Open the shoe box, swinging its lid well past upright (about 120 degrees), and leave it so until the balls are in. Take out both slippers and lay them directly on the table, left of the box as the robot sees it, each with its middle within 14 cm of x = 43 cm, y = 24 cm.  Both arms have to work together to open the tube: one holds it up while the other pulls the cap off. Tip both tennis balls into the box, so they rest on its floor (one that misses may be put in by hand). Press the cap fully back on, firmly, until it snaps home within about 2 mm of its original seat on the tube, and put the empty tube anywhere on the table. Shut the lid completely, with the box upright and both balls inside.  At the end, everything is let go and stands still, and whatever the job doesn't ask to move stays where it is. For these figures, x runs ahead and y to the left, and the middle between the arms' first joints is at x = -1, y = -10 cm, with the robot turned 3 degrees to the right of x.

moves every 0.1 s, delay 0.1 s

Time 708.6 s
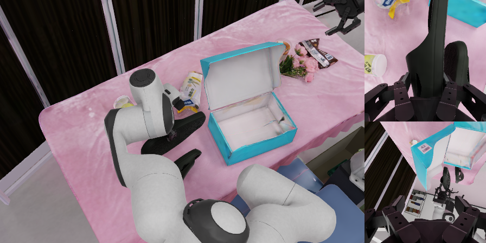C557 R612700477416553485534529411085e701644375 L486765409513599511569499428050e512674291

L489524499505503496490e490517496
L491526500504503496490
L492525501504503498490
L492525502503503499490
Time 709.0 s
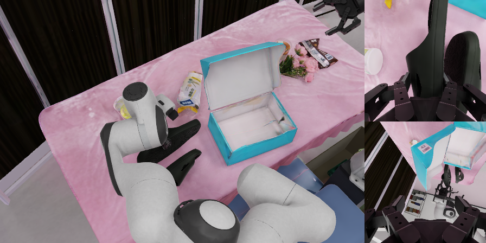C557 R612700477416553485534529411085e701644375 L483775407514598512569499428050e510676292

L494523502503503498490
L495519503503503498490
L497515504504503498490
L498512505504503498490
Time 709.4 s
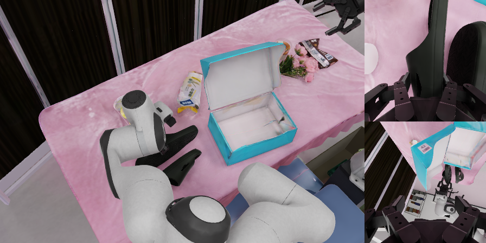C557 R612700477416553485534529411085e701644375 L481783406514598511569499427050e507678294

L500509505504503498490e494512497
L501508505504503497490e494512497
L501508505504503498490
L500508504503503498490
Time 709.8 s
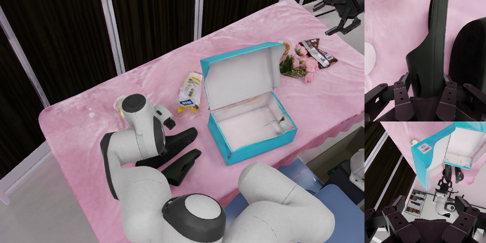C557 R612700477416553485534529411085e701644375 L481786407514598512569499427050e506679295

L500509503503503498490
L500507503503503498490
L501505503503503498490
L502504504503503498490
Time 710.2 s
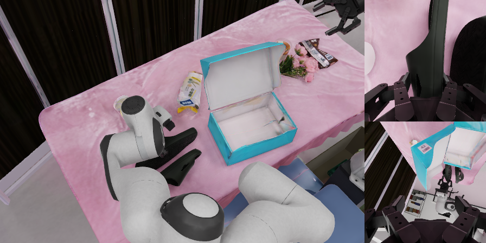C557 R612700477416553485534529411085e701644375 L480787407515598513568499427050e506679295

L502504504503503498490
L502504504503503498490
L502504504503503498490
L502503503502502498490
L503503503502501498490
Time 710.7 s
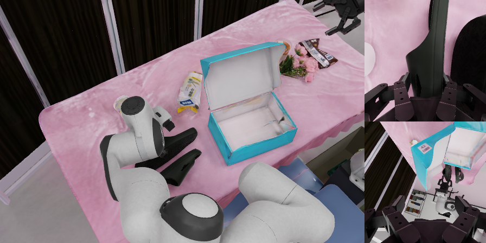C557 R612700477416553485534529411085e701644375 L480787407515598513567500426050e506679295

L503503503
L503503503
L503503503502501498529
L503503503502501498529
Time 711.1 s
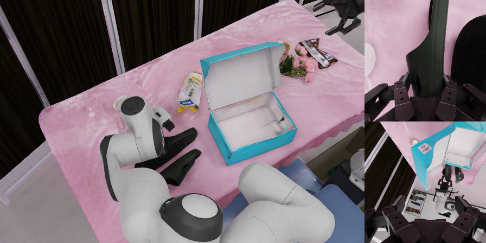C557 R612700477416553485534529411085e701644375 L480787407515598513567500426050e505680295

L503503503502501498529
L503502503502501498521
L501499503502500498510
L500498502
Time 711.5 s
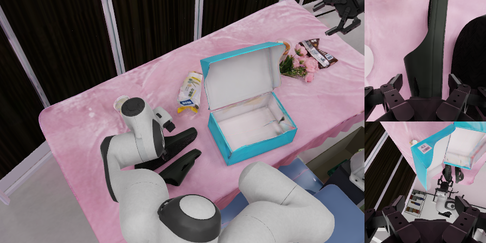C557 R612700477416553485534529411085e701644375 L481789408516598514567500426078e505681295

L498497500
L499498498
L499498497
L500498496
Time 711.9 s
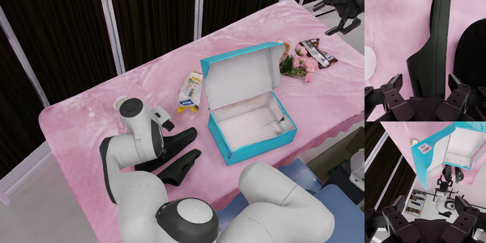C557 R612700477416553485534529411085e701644375 L481788409517597516567500426078e504683294

L500498496
L501498497
L499487496
L497475495
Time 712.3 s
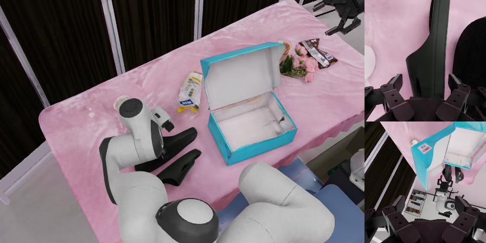C557 R612700477416553485534529411085e701644375 L481788408517597515567500426078e505682293

L493459498499498501507
L491448501499496500507
L490455508498488499506
L489467514496482499500e509468521
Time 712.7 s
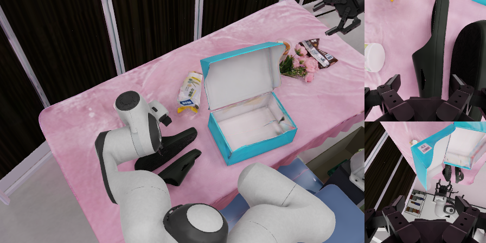C557 R612700477416553485534529411085e701644375 L477775408515598516569501428085e507680292

L489482520494476499500e504466534
L488489525493473500500
L486493530492471501500
L484495533492471502500
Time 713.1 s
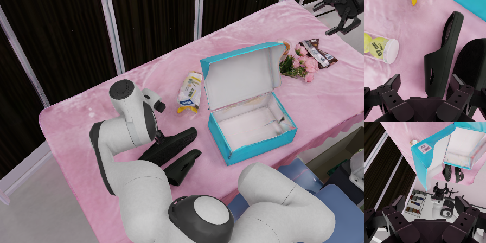C557 R612700477416553485534529411085e701644375 L474769414513598517584498446085e507675297

L482498533492471502500
L481500532493471502500
L481502531494470502500
L481503530494470501500e503475554
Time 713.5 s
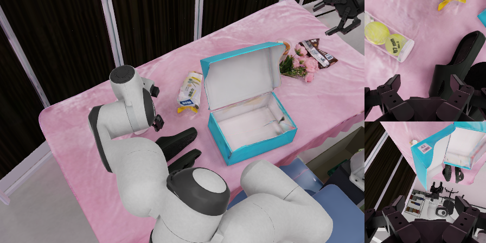C557 R612700477416553485534529411085e701644375 L469770423509599514596495471085e505671309

L481504530494470501500e504477554
L479504531494470502500
L478502532494470503500
L479501533494470503500
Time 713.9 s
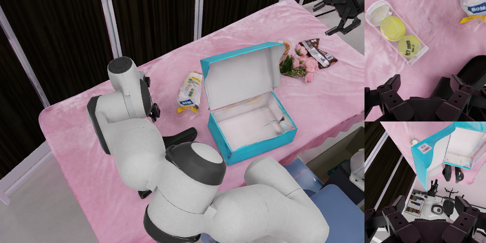C557 R612700477416553485534529411085e701644375 L465773431507599510600493499085e503669321

L481500532495470503500
L482500530495470503500
L482502529495471503500
L482502528495473502500
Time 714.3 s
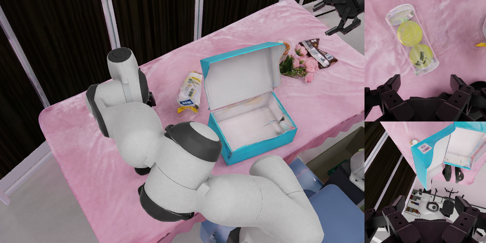C557 R612700477416553485534529411085e701644375 L460776440503600507596495526085e501670332

L485500524496478502500e506497538
L487500522497480501500e506498534
L489500520498482501500
L490499517498483502500
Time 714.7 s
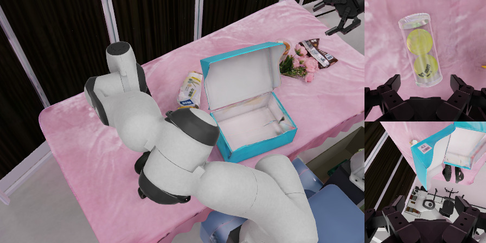C557 R612700477416553485534529411085e701644375 L456779445501600503590497544085e500671341

L492497515498485502500
L494496514499487501500
L495496514499488500500
L495497515500489500500
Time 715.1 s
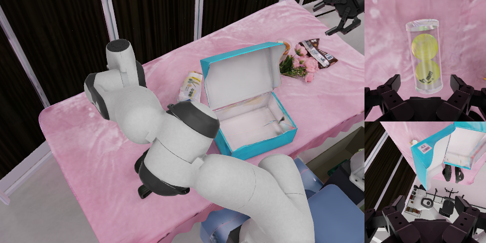C557 R612700477416553485534529411085e701644375 L454780447500600501585500553085e500672346

L495498516500489500500
L496499516500490500500
L497498514501492500500
L498496512501494500500
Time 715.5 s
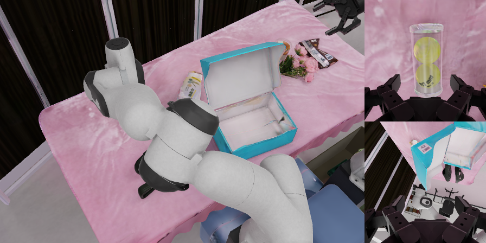C557 R612700477416553485534529411085e701644375 L453781449499600500581501559085e500673348

L499494510501495500500
L499493509501495500500
L499493509501496500500
L500493509501496500500
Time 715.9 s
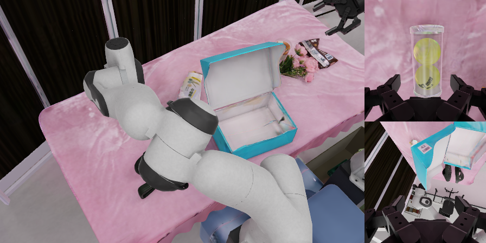C557 R612700477416553485534529411085e701644375 L452781449500600500580500560085e500674349

L500494508501497500500
L500496505
L499497502
L499498499
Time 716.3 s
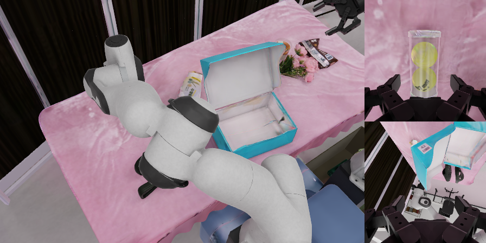C557 R612700477416553485534529411085e701644375 L452780452500600501578499562085e500674350

L499499497
L500499497
L500499498
L501498498
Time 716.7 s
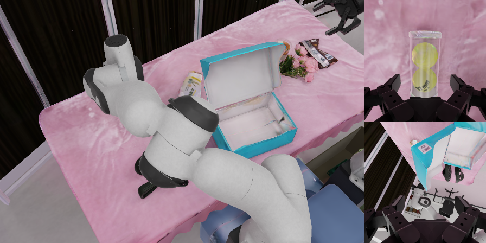C557 R612700477416553485534529411085e701644375 L452780452500600501578499562085e500674350

L501498498
L501498498
L501499498
L502500498
L502501498
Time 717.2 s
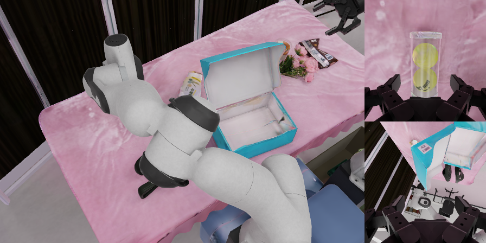C557 R612700477416553485534529411085e701644375 L452779452499600501578500562085e501673350

L502502498
L501501498
hold
hold
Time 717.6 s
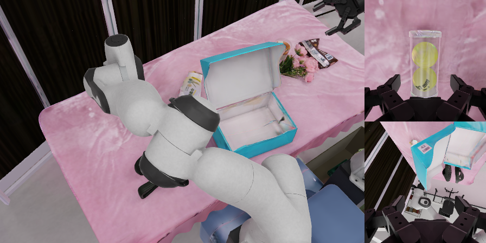C557 R612700477416553485534529411085e701644375 L452780451500600500578500562085e501673350

hold
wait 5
L499513503
L498525504
L497539505
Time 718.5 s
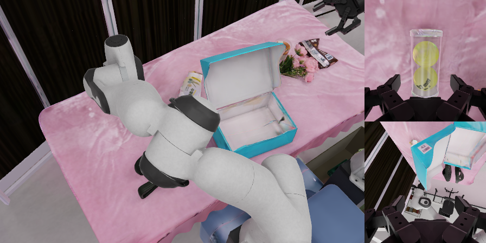C557 R612700477416553485534529411085e701644375 L452781450500600500578500562085e500674350

L496550508
L496547510501502500500
L496545511
L494540512e490525515
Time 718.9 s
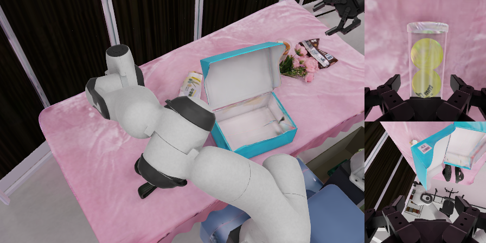C557 R612700477416553485534529411085e701644375 L453793449501600499579499562085e499677352

L492530512e493521514
L491522512501500503500
L492514512
L492509512
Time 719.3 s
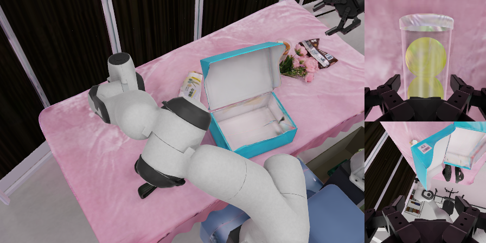C557 R612700477416553485534529411085e701644375 L453799450502600500579499562085e497681354

L492507511
L492508510
L493508509
L496508507
